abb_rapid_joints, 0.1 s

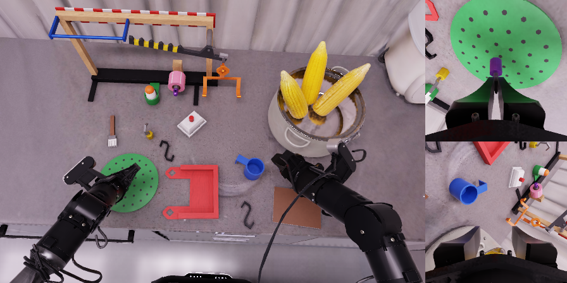R joints 12 73 -64 25 42 38, 339 -164 198, 63 40 -67, 35 62 70, 44. L joints -21 81 -54 20 44 -78, 321 232 78, 48 7 -88, -64 72 -28, 5. Camera 139 0 772, 40 -1 -91, 3 -100 2
T_ROB_R: MoveAbsJ [11.9,73.2,-64.1,24.8,41.8,37.8], vmax, fine, tool0;
T_ROB_R: g_MoveTo 43.9;
T_ROB_L: MoveAbsJ [-21.1,80.8,-53.9,20.2,44.5,-78.0], vmax, fine, tool0;
T_ROB_L: g_MoveTo 4.7;

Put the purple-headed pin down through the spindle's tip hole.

T_ROB_R: MoveAbsJ [21.0,80.3,-70.9,26.6,40.0,52.9], vmax, fine, tool0;
T_ROB_R: g_MoveTo 40.6;
T_ROB_L: MoveAbsJ [-20.6,75.5,-47.6,9.1,25.5,-71.7], vmax, fine, tool0;
T_ROB_L: g_MoveTo 0.0;
